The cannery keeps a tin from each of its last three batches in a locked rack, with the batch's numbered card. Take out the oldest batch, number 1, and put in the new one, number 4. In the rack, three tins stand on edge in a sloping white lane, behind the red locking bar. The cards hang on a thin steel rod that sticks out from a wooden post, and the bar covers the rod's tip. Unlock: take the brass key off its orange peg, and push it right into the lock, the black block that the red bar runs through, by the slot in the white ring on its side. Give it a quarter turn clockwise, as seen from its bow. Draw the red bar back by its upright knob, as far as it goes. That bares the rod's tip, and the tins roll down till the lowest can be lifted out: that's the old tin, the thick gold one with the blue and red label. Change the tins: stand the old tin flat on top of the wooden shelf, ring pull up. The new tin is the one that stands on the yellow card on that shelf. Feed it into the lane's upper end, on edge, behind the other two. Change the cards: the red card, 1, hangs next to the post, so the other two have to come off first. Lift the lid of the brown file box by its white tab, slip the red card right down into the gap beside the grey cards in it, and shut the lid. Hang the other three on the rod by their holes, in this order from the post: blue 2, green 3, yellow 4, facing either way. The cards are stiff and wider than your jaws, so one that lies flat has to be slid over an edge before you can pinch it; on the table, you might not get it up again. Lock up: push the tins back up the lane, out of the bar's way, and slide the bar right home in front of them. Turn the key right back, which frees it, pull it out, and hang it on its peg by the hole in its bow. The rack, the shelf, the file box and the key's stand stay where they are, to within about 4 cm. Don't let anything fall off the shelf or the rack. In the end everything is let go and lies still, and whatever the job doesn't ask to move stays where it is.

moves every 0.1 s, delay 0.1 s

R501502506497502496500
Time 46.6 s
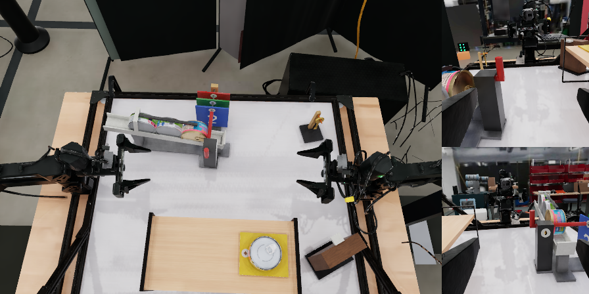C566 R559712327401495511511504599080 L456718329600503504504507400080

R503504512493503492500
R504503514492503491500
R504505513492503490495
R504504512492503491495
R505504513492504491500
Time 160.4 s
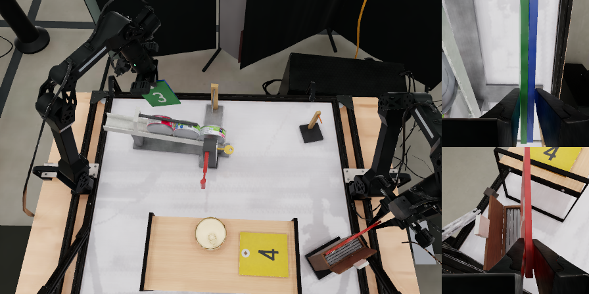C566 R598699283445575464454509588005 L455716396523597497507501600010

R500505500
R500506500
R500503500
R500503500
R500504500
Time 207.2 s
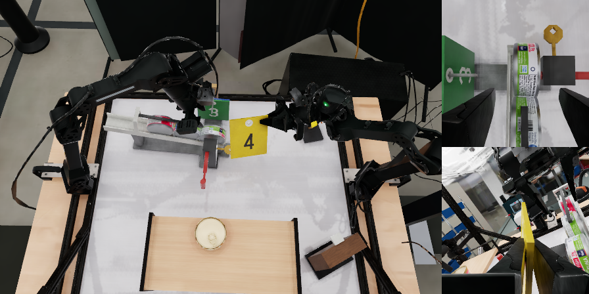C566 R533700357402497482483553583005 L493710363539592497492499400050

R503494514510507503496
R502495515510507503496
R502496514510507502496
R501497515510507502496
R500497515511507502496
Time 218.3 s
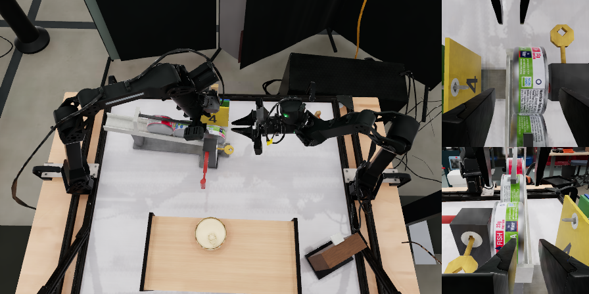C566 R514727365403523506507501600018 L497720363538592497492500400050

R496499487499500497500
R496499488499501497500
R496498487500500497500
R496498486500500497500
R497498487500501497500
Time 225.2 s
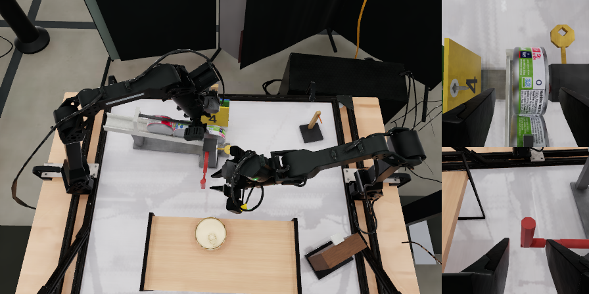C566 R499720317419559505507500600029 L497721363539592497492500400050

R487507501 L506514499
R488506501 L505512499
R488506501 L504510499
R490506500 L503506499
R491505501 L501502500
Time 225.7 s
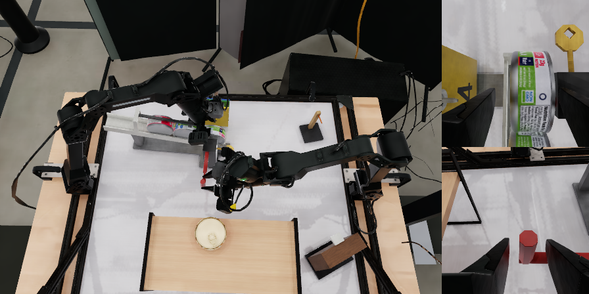C566 R493724318419559506507500600029 L499727363539592497492500400050

R494502500
R498500499
L500500500499500500460
L500500500500500500460
L500501500500500500463
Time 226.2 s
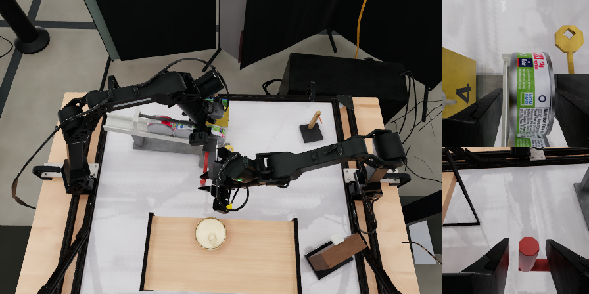C566 R491725318419559506507501600029 L500727363539592496492499400034

L500501500500500500471
L500501500500500500471
L500501500500500500471
R499500501500500501471
R500500501500500500471
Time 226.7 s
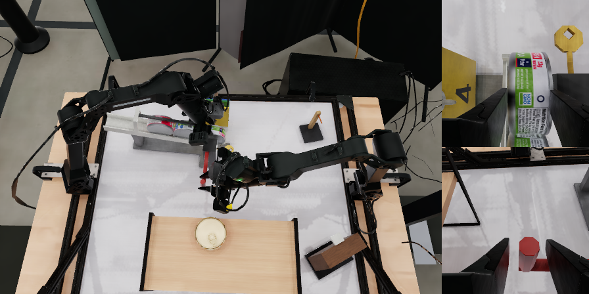C566 R491725318419559506507500600023 L500727363539592496492499400030

R500500500500500500483
R500500499500500500487
R500501500500500500487
R500500500500500500487
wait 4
L494499500
L488498501
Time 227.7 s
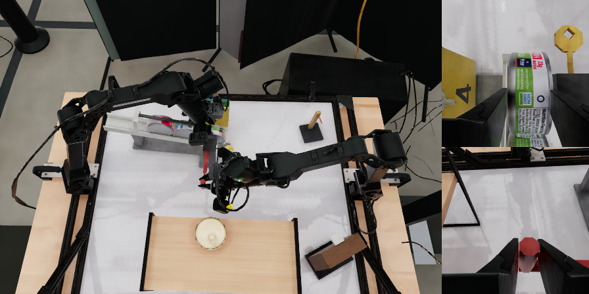C566 R491725318419558506507500600014 L500727363539592496492499400030

L486498501
L486498501
L487498501
L488498501
L490498501
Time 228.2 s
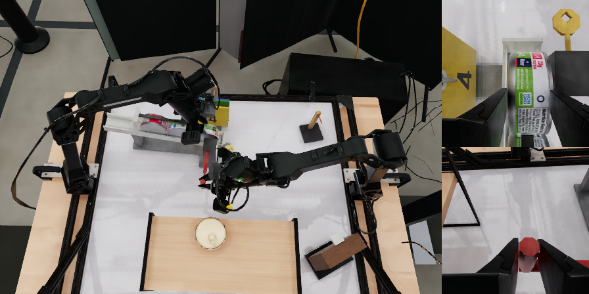C566 R491725318419558506507500600014 L494726363540592496492499400030

L491499501
L491499501
L491499500
L492499500
L493499500
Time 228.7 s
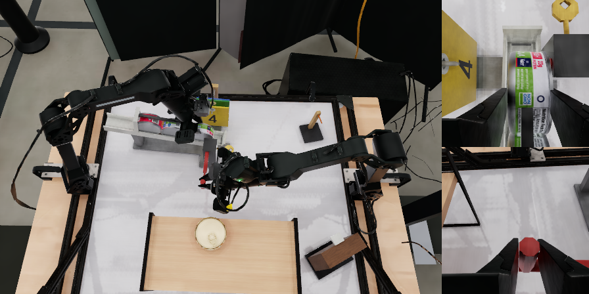C566 R491725318419558506507500600014 L490725363540592496492499400030

L493499500
L495499500
L495499501
L495499501
L494499500
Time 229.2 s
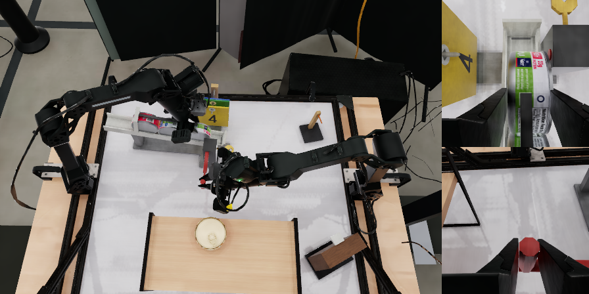C566 R491725318419558506507500600014 L487725363540592496492499400030

L494499500
L494499500
L494499500
L494499500
L494499500
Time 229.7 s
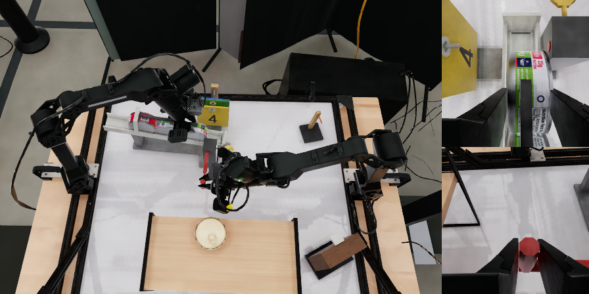C566 R491725318419558506507500600014 L485724364540592496492499400030

L495499500
L497499500
hold
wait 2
R500500506
R501500512
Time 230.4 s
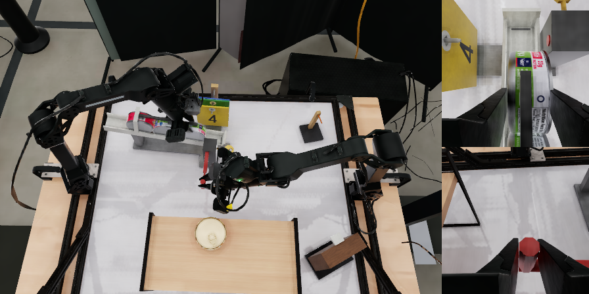C566 R491725319419558506507500600014 L484724364540592496492499400030

R501500509
R501500510
R501500512
R501500515
R501500511
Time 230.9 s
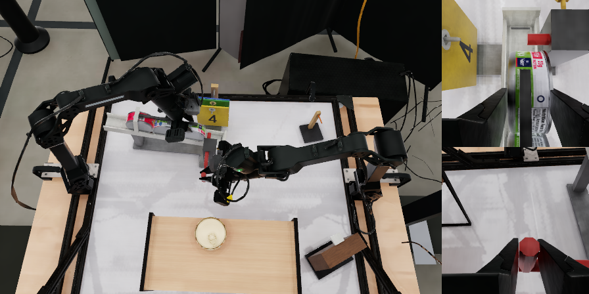C566 R492725324419558506507500600014 L483724364539592496492499400030

R501500511
R501500514
R501500515
R501500513
R501500511
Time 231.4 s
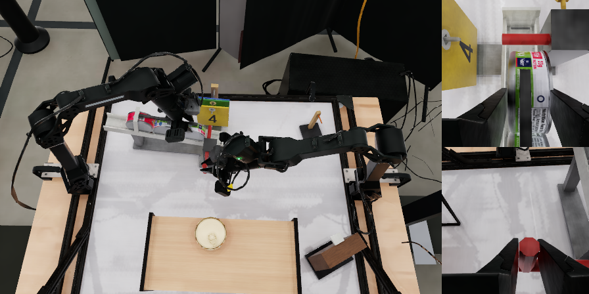C566 R492725331419559506507500600014 L483724364539592496492499400030

R500500510
R500500510
R500499509
R500499508
R500499507
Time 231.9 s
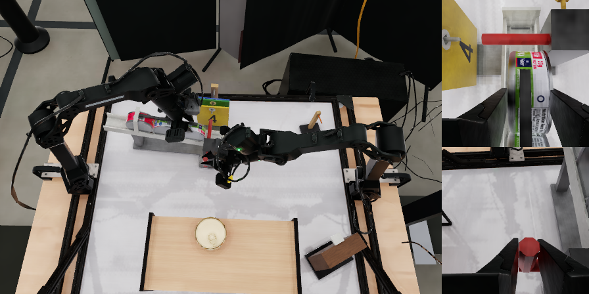C566 R493725336419559506507500600014 L483724364539592496492499400030

R500499507
R500500505
R500500505
R500500505
R500499505
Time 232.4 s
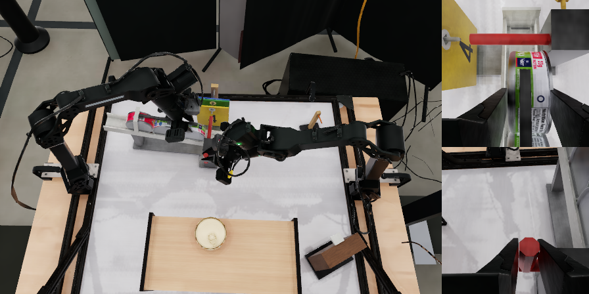C566 R493725339419559506507501600014 L483724364539592496492499400030

R500500505
R500500504
R500499505
R500499503
R500500503
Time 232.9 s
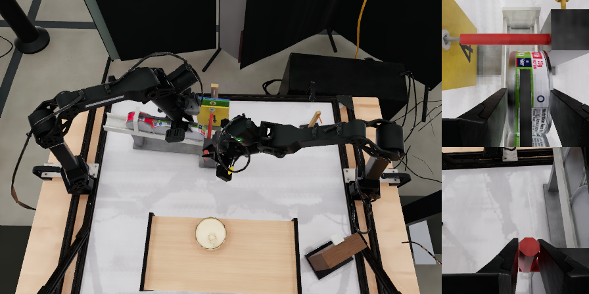C566 R493725341419559505507501600014 L483724364539592496492499400030

R500500504
R500500505
R500499505
R499500502
R499500500
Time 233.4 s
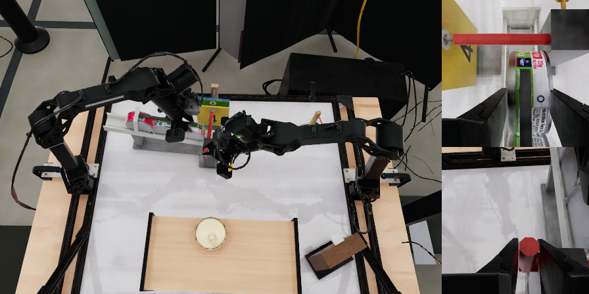C566 R493725343419559505507501600014 L483724364539592496492499400030

hold
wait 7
R500500500501500500519 L504501500
R500499500501500500519 L507502499
R500500501500500500516 L505501499500500500525
R500500500 L502501500500500500525
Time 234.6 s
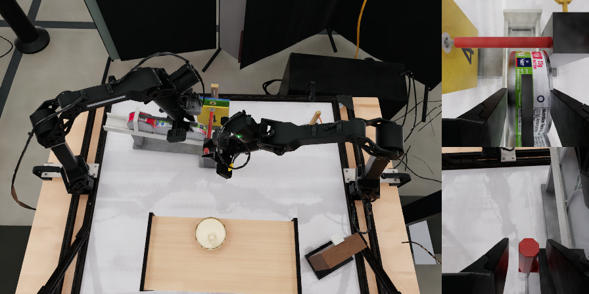C566 R493725343419558505507501600030 L485724364539592496492499400031

L501501500499500500521
hold
hold
hold
hold
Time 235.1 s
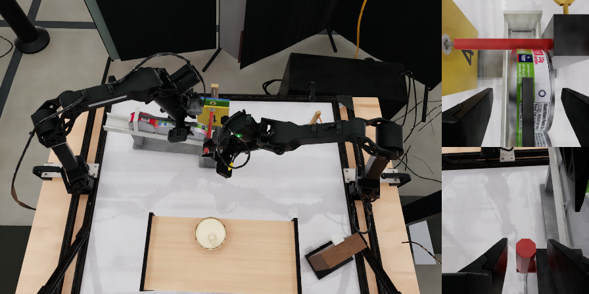C566 R493725343419559505507501600031 L485725364539592496493499400054

R505496500
R510495499
R511493498 L499494500
R509494499 L499488500
R508495500 L499486499
R510498501500496501500 L499485499
